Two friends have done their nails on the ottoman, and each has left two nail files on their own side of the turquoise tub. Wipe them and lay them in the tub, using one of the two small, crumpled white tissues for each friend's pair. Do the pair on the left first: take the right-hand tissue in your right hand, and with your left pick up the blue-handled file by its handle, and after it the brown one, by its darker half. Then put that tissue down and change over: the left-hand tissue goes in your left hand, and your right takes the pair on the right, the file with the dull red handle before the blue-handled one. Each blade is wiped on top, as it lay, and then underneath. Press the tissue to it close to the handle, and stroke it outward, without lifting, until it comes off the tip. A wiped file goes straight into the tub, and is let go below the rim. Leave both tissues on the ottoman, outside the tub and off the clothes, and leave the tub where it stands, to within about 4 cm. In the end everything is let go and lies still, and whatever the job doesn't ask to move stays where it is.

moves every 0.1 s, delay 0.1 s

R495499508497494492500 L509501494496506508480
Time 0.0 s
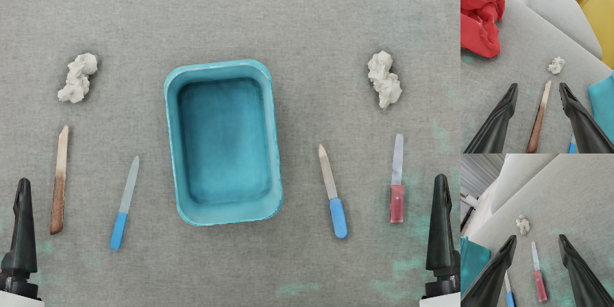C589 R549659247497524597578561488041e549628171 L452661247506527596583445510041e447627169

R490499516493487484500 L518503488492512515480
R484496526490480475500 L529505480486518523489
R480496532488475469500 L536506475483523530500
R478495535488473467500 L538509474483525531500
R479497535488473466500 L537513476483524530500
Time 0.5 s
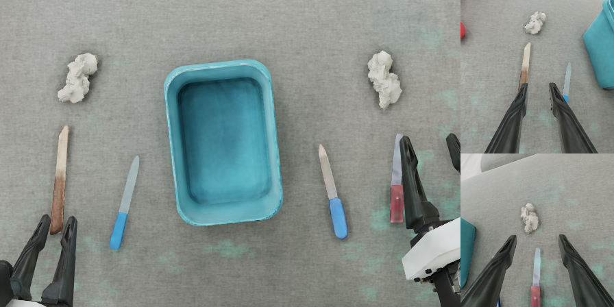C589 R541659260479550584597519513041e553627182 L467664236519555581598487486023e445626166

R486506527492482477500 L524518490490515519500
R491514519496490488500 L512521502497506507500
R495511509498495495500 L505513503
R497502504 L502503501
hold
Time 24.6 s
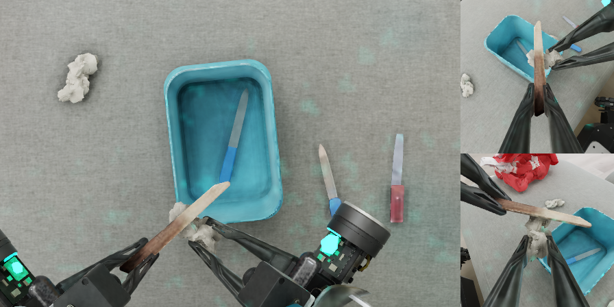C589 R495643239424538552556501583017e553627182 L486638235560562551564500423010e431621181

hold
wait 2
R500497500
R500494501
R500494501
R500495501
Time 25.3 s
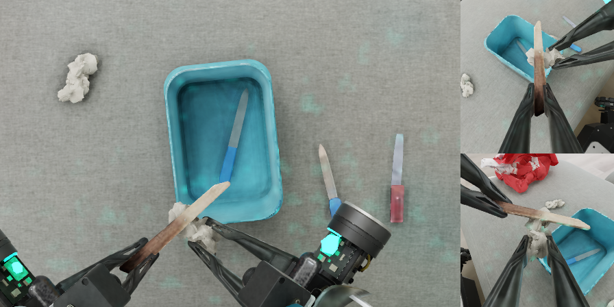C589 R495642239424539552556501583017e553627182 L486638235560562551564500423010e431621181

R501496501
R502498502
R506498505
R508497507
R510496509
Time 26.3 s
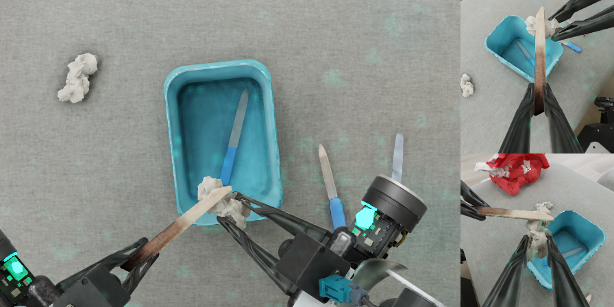C589 R501639244424538552557501582017e556626185 L486638235560562551564500423010e431621181

R510495508
R509495508
R518497499
R528500490
R531504475
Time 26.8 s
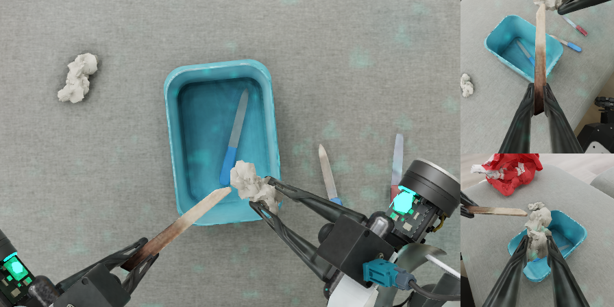C589 R508636246423538552557501582017e561624184 L486638235560562551564500423010e431621181

R530505466
R525506467
R520506473
R511504485
R504502495
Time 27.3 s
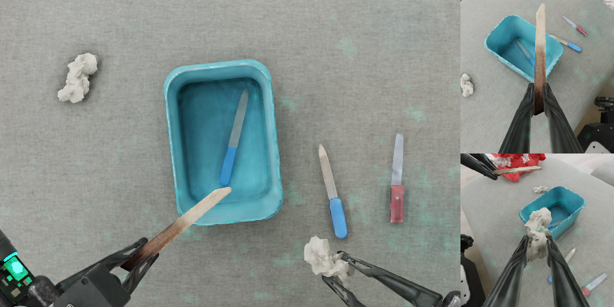C589 R520638231424538552557501582017e571619171 L486638235560562551564500423010e432621181

hold
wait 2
R503505507499504498490 L507501507495492502500
R506510516498508497490 L513503513489483504500
R509515527497512496490 L521502519486476504500
R512519533495515495490 L524502523484472506500
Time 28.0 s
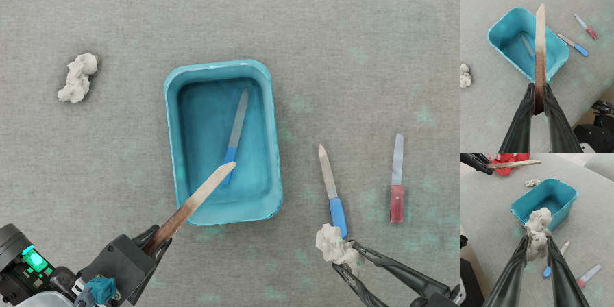C589 R523642238431543559565501576017e569620173 L490640240544572553580495441010e441623186

R512520535495516495490 L525504523483473506500
R512519534496516496490 L525506523484473505500
R512519534495516496490 L518517516490482503500
R512520535495516495490 L510526510495492502500
R512519535495516495490 L503533504497496501500
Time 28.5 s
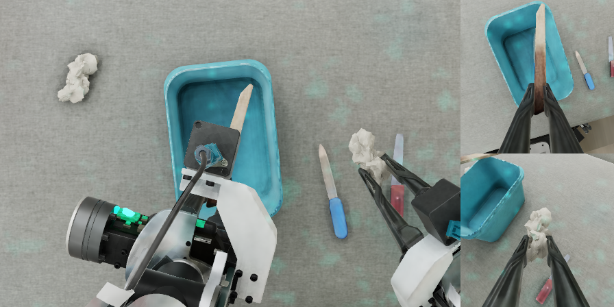C589 R531653255455554571585501553017e561624184 L499648249517587547597494477010e460623197

R512519534495516495490 L501532503
R509520530496513496490 L500532501
R506521525498510497490 L501530501
R503521516499505498490 L501522500
R500520508 L500514500
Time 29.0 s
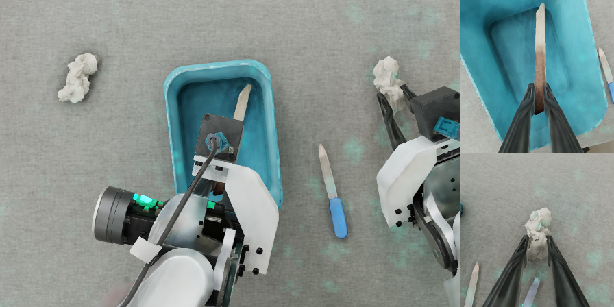C589 R536663268474561575594498535017e554624195 L500662250516587547597494478010e464623196

R499516503 L500506500500500500512
R499511501 L501501500500500500512
R498505501500500500521 L501499500500500499508e495498505
R498501501500500500521 Le494498505
R499500500500500500515 L498499502
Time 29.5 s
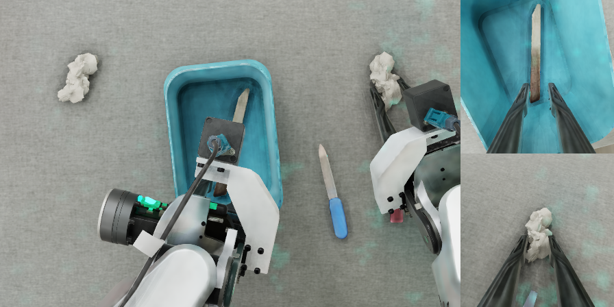C589 R536669269474561575594498534028e551623200 L500665250517587546597493478021e464623196

L500499502
hold
hold
hold
hold
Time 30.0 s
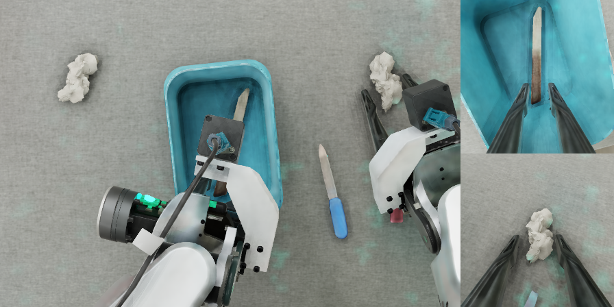C589 R536669269474561575594498534036e551623199 L500665250517587546597493478021e463623197

R500490498 L498486498
R500479495 L497473496
R504479481499505500500 L490465499502501500500
R505484468498509500500 L484462502503501500500
R506495455497514500485 L467478515509501500521
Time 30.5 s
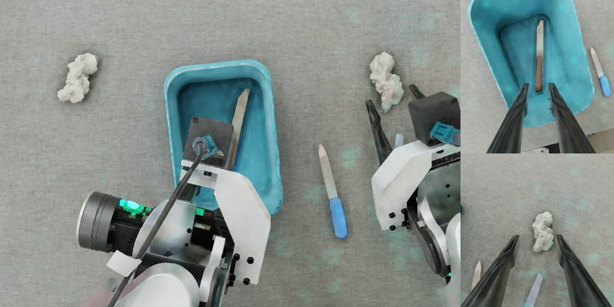C589 R536661262479562575596498528036e554625189 L496651250517586547597493477021e457623197

R507502448496517500485 L452495527514501500521
R506509447495517501492 L447506528513500501512
R506512450496517500500 L449509527513501500500e481498494
R504518472498511500500 L455519524511501500500
R501523492499504501500 L460527521509500500500
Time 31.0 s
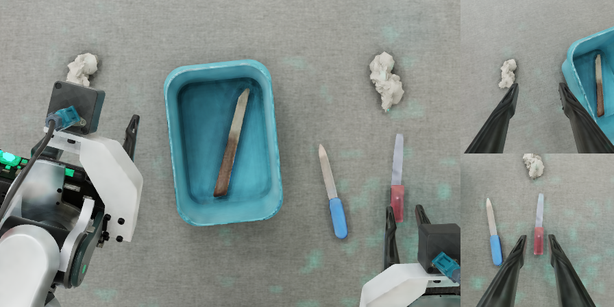C589 R539664240500566575600499501022e553627169 L474652263520573566596498473041e446622196

R501514501 L476528515505500500500
R500503501 L489527511502500500500
R500500501 L499515506
L501503501
hold
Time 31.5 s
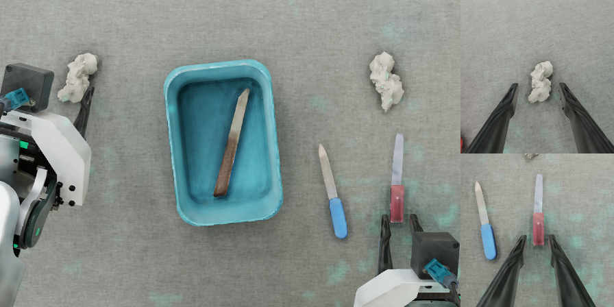C589 R539669239501567574600499499022e552627169 L465664269520568571596500473041e447620200

hold
hold
hold
R500505502 L500507500500502500500
R501511504 L500513500500504500500
R501509503 L502512502501503500500
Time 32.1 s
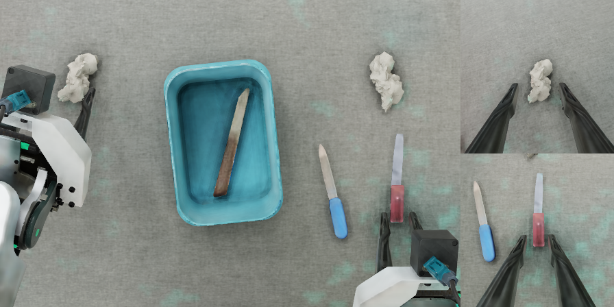C589 R539671240501566575600499499022e551627170 L465666269521568570596500471041e448620201

R501505502 L502511503501502500500
R500503501 L502508502
R500503501 L502505502
R500502501 L502502502500501499467
R500501501 L502500501500501499467
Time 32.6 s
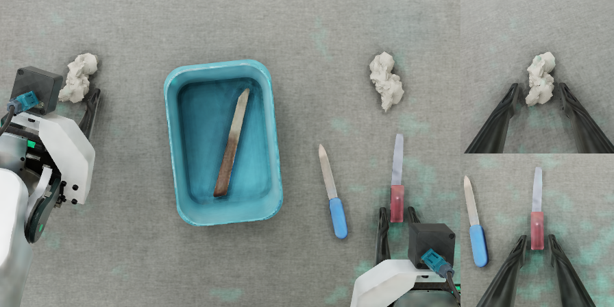C589 R539673241501567575600499499022e550628171 L466670270523568570595500469035e452618205

R500501500 L501499501500500500480
R500502500 L501499501500500500492
L501500500500500500492
R500501501 L501500500500500500492
hold
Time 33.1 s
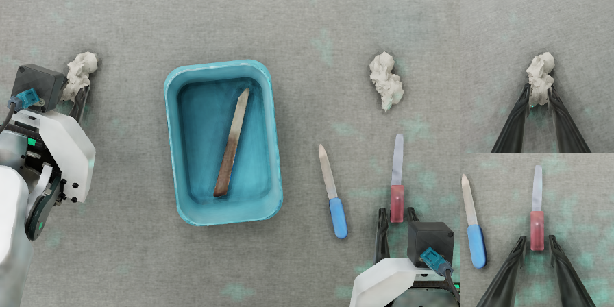C589 R539674241501567575600499499022e550628172 L466670270523568570595500468017e452618205

hold
hold
hold
R500501499
hold
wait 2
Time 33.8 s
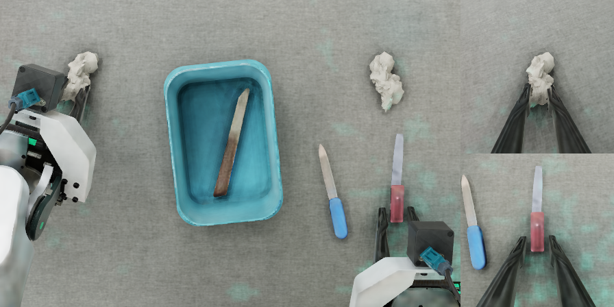C589 R539674241501566575600499499022e550628172 L466670270523568570595500468017e451618204

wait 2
R500501499499501500487 L501490496501501500490
R500500499499501500487 L502479491
R501500500500500499493 L505475478504506502490
L506483480504507502490
L509482472505510503490
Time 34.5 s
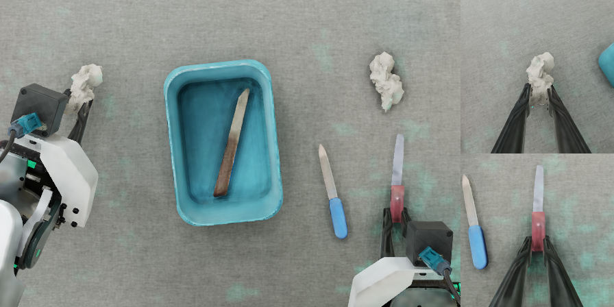C589 R539674241501566575600500499011e550628172 L468662265527565571593502463017e444622195

R500490497 L514472465508514504490
R499479494500499500500 L518470458509516505490
R490463495501490501500 L521472463509516505490
R482451496501483500500 L525474466508515505490
R475448496503476500500 L527476471507514504490
